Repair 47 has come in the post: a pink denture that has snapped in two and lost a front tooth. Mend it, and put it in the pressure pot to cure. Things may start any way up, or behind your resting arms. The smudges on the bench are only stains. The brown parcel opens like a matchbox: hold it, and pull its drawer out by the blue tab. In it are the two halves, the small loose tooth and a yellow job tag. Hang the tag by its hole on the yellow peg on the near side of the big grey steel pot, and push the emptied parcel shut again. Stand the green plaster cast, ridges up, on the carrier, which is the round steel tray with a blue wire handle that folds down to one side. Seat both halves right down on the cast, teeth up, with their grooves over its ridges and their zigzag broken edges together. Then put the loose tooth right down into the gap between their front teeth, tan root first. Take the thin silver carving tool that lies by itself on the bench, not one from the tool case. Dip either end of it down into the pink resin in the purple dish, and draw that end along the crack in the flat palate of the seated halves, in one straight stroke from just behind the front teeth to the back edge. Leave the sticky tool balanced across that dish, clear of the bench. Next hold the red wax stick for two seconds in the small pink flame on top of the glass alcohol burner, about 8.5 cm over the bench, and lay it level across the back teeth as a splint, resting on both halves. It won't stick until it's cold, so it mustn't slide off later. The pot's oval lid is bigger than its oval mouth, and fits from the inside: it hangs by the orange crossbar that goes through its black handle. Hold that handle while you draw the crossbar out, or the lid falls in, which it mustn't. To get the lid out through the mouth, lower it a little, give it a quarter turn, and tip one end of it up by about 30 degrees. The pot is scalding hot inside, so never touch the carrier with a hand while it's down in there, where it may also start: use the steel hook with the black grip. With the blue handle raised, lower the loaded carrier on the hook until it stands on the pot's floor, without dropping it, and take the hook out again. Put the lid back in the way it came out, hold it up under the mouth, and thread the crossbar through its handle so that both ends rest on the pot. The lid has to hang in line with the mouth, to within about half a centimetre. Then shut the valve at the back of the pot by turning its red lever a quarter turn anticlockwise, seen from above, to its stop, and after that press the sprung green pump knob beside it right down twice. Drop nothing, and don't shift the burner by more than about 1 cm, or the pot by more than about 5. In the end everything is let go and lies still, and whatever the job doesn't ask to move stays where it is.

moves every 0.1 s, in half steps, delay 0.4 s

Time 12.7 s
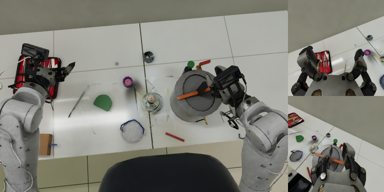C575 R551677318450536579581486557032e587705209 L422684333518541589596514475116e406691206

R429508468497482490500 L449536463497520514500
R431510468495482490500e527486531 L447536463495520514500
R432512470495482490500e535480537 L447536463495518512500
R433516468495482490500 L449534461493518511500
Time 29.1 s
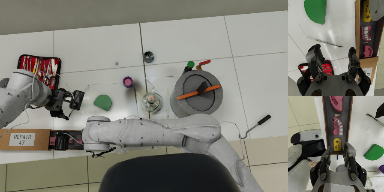C575 R441735266464593499500501600038e542675265 L424731298532595494481500402080e389622241

L549510516505514516500
L567508518505516514500
Re497486508 L547506510503512508500
Re497484508 L537508507501510506500
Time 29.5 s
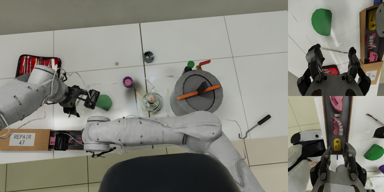C575 R441735266464593499500501600038e542673267 L435732301525597494473501404080e397620249

R502500504 L531508509501508506500e548488526
L536506507501508506500e552484527
L521504508501508508500
L517504508501506506500
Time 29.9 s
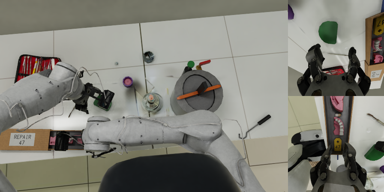C575 R442735265464593499500501600038e543672267 L444734304516599495465501406080e406618256

L516504505
L516504501502502504500
Re497488506 L514504503502504504500e531488511
Re497486506 L516504501e535486511
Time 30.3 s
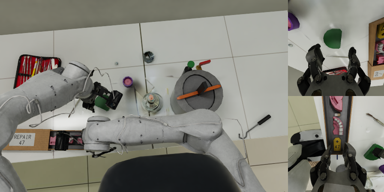C575 R442735266464593500500500600038e543671268 L451735306512599495460500408080e414617260

L510502505502504504500
L504500504
hold
hold
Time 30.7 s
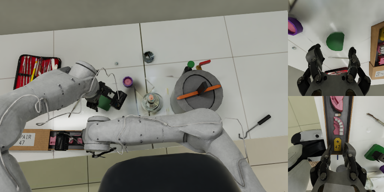C575 R442735266464593499500501600038e543670268 L454736307510599496458500409080e418616261

hold
hold
R498514498 L500514498
R498528498 L500526498
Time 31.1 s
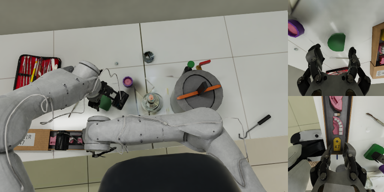C575 R442735266464593500500500600038e542669269 L455736307508600497457501410080e421616262

R502534500 L498532496
R502522500 L496520496
R502516500 L498516498
R500516500500500498500 L500516498e518504506
R502520500 L500518496e519504508
R500518500 L498514498
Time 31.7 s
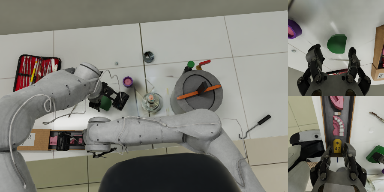C575 R442739266464593500500501600038e542671268 L455739307508600497457501410080e422618263

R502518500 L498512500
R502516500 L500516496
R502512500 L500512496
R502508500500500498491 L500508498498500500491
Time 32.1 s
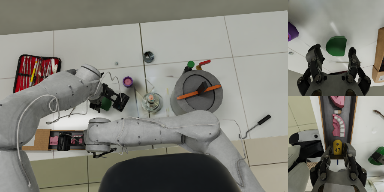C575 R441742266464593500500500600038e542671267 L455742307508600497457501410080e424619264

R500504500500500498491 L500504498498500500491
R500502500500500500482 L500502498498500500482
R502502500500500500482 L500502498500500500482
R502502500500500500482 L500502498500500500482
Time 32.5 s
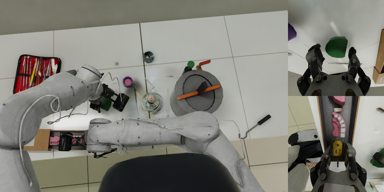C575 R442744266465594500500501600037e541672267 L455744307508600497457501410078e425620264

R502502500500500500491 L500502496500500500482
R502502502500500500491 L500502496500500500491
R502502502500500500491 L500502496498500500491
L500504496498500500491
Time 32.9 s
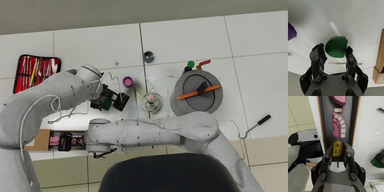C575 R441744265465594500500500600028e541672266 L455744308508600497457500410062e425620265

L500504498
hold
L500502496
L500502496
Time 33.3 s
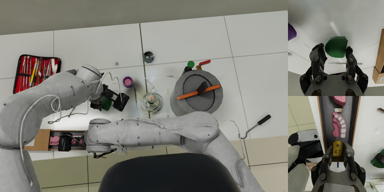C575 R441744265465594500500500600028e541672266 L455744307508600497457500410062e425620264

L500502496
L500502496
L500502496
L500502496
L500502496
hold
R502474502
R502446502
R514430501503506510490
R532434499504510520490
R552452499506514527490 L505474492500504496490
R558462497505516531490 L509446489501506492490
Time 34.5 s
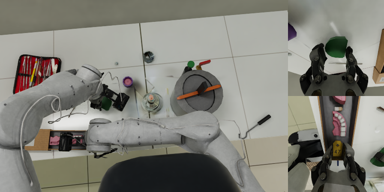C575 R442742265465594499500501600028e543672267 L455744308508600496457500410062e425620264

R565470492505516533490 L521442486504512482490
R565472492505518533490e619536472 L534452477504518472490
R567474490505518531490e616534460 L537462465505520470490
R569474488503518530490 L537464469505520470490
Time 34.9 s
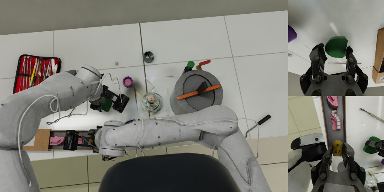C575 R449730266452587507509497600028e557672270 L455742306509599496455500411062e423619264

R543484492502510518490 L524476482502512482490
R545490494503512514490 L522478484502510482490
R556484499506518521490 L530472479504514476490
R553494495503514514490 L522476482504510482490
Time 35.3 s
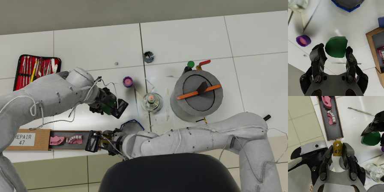C575 R462725266435574518523496597028e580678266 L461733300526596496445512417062e416612259

R555496493503512512490 L522478484504510482490
R562490500507516517490 L528474480504514478490
R564498498505516514490e572498438 L524476480502512480490
R563500496503518512490e564494435 L524476482504512482490
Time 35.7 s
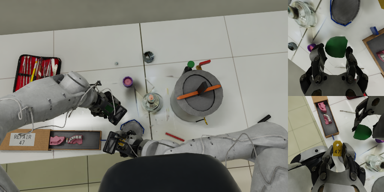C575 R472721266428563528533496594028e596679258 L466729296539592495440521423062e411611256

R568498500505520512490 L524474482504514480490
R570498500505520512490 L524474480502514480490
R570504500505520509490 L524476482504512480490
R572506500505520509490 L526476480504512480490
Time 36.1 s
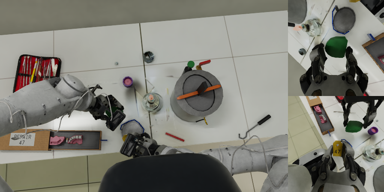C575 R484720266425554539544496590028e609678248 L471725291550586492437531429062e407611254

R574506501505520509490 L524478476502514480490
R578510501505522507490 L524478478502514480490
R576510501505522507490e535472445 L524478478502514480490
R574512501504522504490e529472446 L526476478502514478490
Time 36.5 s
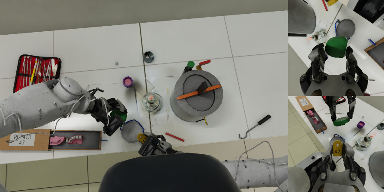C575 R498719267427544552556496582028e621673237 L476720287561579489435541436062e404611252

R578512507504522504490 L524476478504512478490e485518493
R578512507506522505490 L524478478504512480490
R578512507508522505490 L524476476502514480490
R576512505506522505490 L524476478502514480490
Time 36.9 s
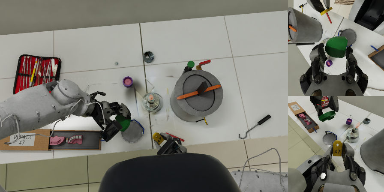C575 R512719268433537565568496573028e628667227 L481715282570570483435551444062e403613251

R578512507506522505490 L524478480502512480490
R576510507506522505490 L524478482504512480490
R578510507506522505490 L522478480504514480490
R576510507508522505490 L522478480504514480490
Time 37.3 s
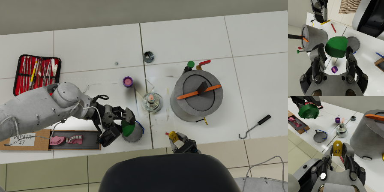C575 R528720270443530576579496561028e632661221 L486711277577559477438561451062e401615251

R570510506506518505490 L522480482502512482490
R544508502504512502490 L515486489501508488490
R538506503504510502490 L511490493501506490490
R536504505504510504490 L511490491503506490490
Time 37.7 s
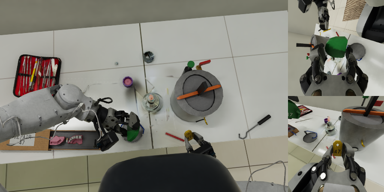C575 R543721271454524586588498547028e634657218 L491706273582549470443571458062e400618251

R536504505502510502490 L511490491503508490490
R528504504502508500490 L511490491501506492490
R522502504502506500490e501500488 L509494495501504494490
R518502504502506502490e501502488 L506494497501504494490
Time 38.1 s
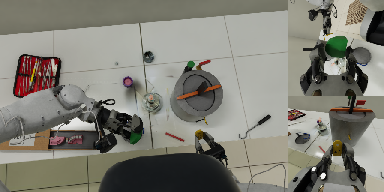C575 R553722272462520590592499539028e635655217 L493703270584541466447576462062e401620252

R518504500 L506494497500504496490
R516504499502504502490 L506494499502504496490
R516502503502506500490 L506494497e496510498
R516504503 L504496496500502496490e494510497
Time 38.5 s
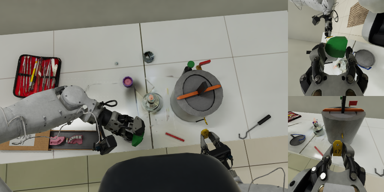C575 R558722273467518593594499534028e635655216 L495702268585537463450579464062e401622253

R510502503 L502496500
R504500502
L500498504
hold
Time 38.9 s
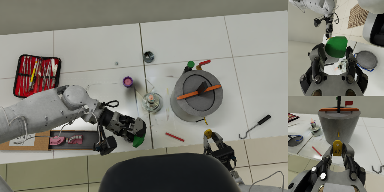C575 R561723273469517594595500531028e635655215 L496701267585536461451580466062e401623253

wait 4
R497490508498502500490
R495478516496502498490
R492470521494500497490
R492468521494500497490
R494482518
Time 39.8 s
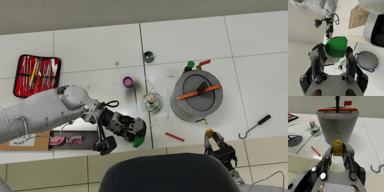C575 R562723273470517594595500530028e635654215 L496701267585535461452581466062e401623253

R495496514
R497506512
R497508512
R497508512506498503490
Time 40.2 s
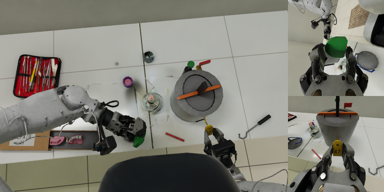C575 R561718277471522593595499530028e636650216 L496701267585535461452581466062e401623253

R497506512510498503490
R497506512518500506490
R495506512525500508490
R497510510527500508490
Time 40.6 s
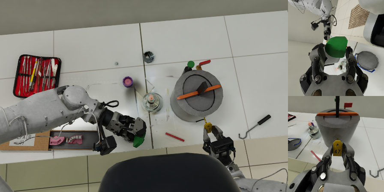C575 R560719279471521593595499530028e636651216 L496701267585535461452581466062e401623253

R497510510527500508490
R497508510529500509490
R497506512531500509490
R497504508518500506490e482540482
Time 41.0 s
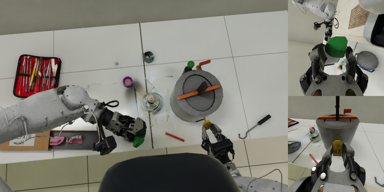C575 R559720281470507595595500530028e634659215 L496701267585535461452581466062e401623253

R498504504e493516485
hold
hold
hold
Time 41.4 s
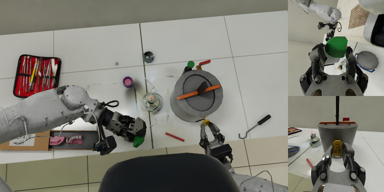C575 R559721283470486594595499530028e629669214 L496701267585535461452581466062e401623253

hold
R500500500502500500519
R500500500502500500519
R500500500500500500514
hold
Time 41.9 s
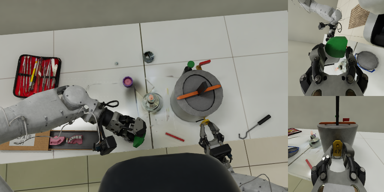C575 R559721283470485594595500530028e629671212 L496701267585535461452581466062e401623253

hold
hold
hold
R508504473
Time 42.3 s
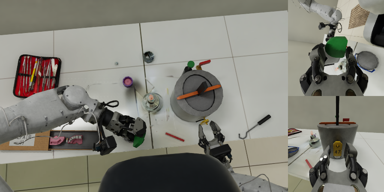C575 R559721283470485594595499530045e629671212 L496701267585535461452581466062e401623253

R517508445
R487506441497490506500
R456498450497478512500
R437486466498474518500e495508484
